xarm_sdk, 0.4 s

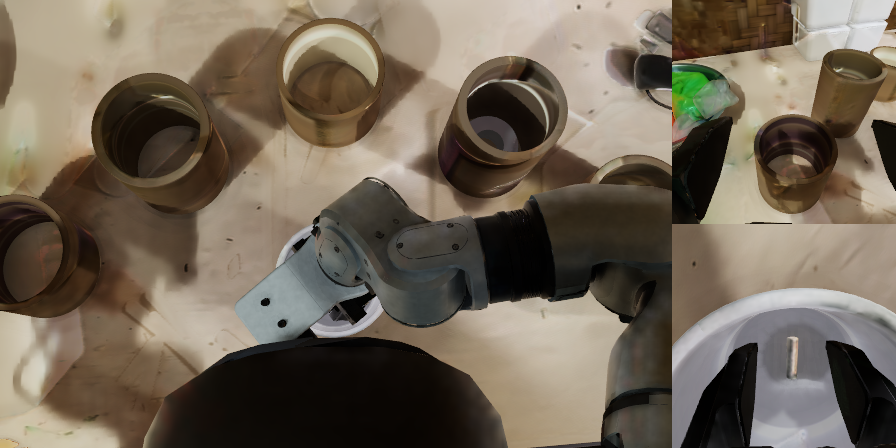R 173 13 22, -15 20 -97, 83 56 -1, 38. L 157 283 181, 91 -33 -25, -34 -94 2, 82. Camera 112 6 710, 17 -1 -99, -6 -100 0
right.set_servo_cartesian([173.1, 13.5, 21.7, -179.3, -14.6, 123.7])
right.set_gripper_position(391)
left.set_servo_cartesian([157.2, 283.4, 181.1, 175.3, -75.5, -15.1])
left.set_gripper_position(850)

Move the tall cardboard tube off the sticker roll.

right.set_servo_cartesian([178.3, 7.6, 92.8, -179.7, -15.1, 122.0])
right.set_gripper_position(399)
left.set_servo_cartesian([157.2, 283.3, 181.2, 175.4, -75.5, -15.2])
